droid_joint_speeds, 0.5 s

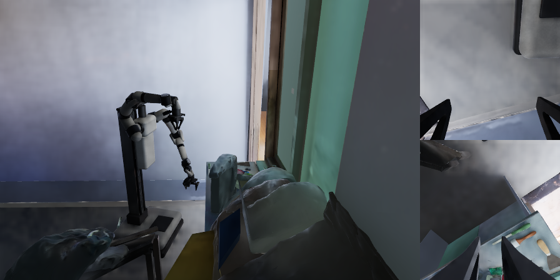R joints -133 34 -135 -49 70 -83 -99, 410 -247 272, 0 0 -100, 38 93 0, 21. L joints -17 38 -65 -82 -24 35 -38, 348 175 -421, -1 -1 -100, -100 1 1, 89. Torso joints 534. Base. Camera 1055 -1846 815, -24 91 -34, 97 26 0

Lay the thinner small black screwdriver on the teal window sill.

[0.00, 0.00, 0.00, 0.00, 0.00, 0.00, 0.00, 0.77, 0.00, 0.00, 0.00, 0.00, 0.00, 0.00, 0.00, 0.01, 0.000, 0.049, 0.006, 0.053]
